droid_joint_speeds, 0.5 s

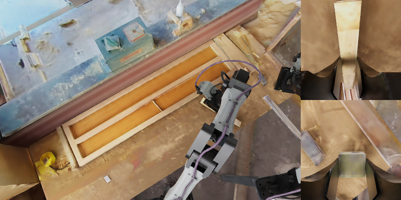R joints -20 106 58 -2 2 3, 403 -378 28, 58 -25 -77, -39 -92 0, 44. L joints -42 134 112 -66 -11 -84, 341 -73 29, 15 13 -98, 68 -73 1, 26. Camera 135 205 899, 34 1 -94, -18 -98 -8

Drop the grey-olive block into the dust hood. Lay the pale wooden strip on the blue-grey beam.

[0.00, -0.05, 0.07, -0.12, 0.00, 0.00, 1.00, 0.00, 0.00, 0.11, -0.11, -0.01, -0.02, 1.00]
